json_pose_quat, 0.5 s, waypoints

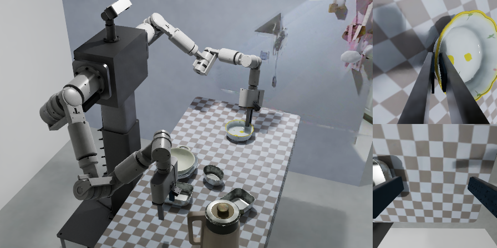R 413 -427 128, 3 0 -100, -1 -100 0, 94. L 547 340 39, 5 -43 -90, -46 -81 36, 6. Camera 872 -1471 1280, -28 78 -56, 94 34 0
{"right": {"position": [0.413, -0.427, 0.128], "rotation": [0.000, 1.000, -0.003, 0.014], "gripper": 0.094}, "left": {"position": [0.547, 0.340, 0.039], "rotation": [0.209, 0.948, -0.228, 0.076], "gripper": 0.006}}

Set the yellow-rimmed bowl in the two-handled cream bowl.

{"left": {"position": [0.541, 0.332, 0.093], "rotation": [0.208, 0.948, -0.231, 0.072], "gripper": 0.000}}
